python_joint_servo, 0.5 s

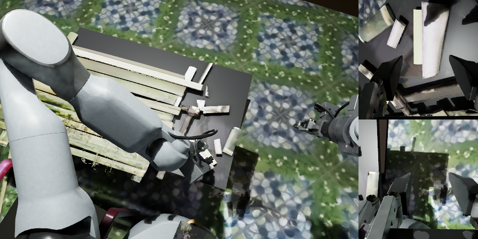R joints 40 34 -85 99 141 -36 36, 549 -210 118, 32 22 -92, 8 -98 -20, 46. L joints 129 57 -69 -131 -36 40 8, 353 78 55, 33 -20 -92, -78 50 -38, 59. Camera 109 46 914, 36 15 -92, 39 -92 0
right.servo_j([0.695, 0.595, -1.485, 1.721, 2.462, -0.637, 0.630])
right.gripper.move(0.046)
left.servo_j([2.246, 0.996, -1.196, -2.288, -0.623, 0.695, 0.136])
left.gripper.move(0.059)

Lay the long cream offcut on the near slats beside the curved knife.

right.servo_j([0.728, 0.602, -1.528, 1.720, 2.469, -0.626, 0.612])
right.gripper.move(0.047)
left.servo_j([2.244, 1.063, -1.114, -2.259, -0.668, 0.622, 0.046])
left.gripper.move(0.060)
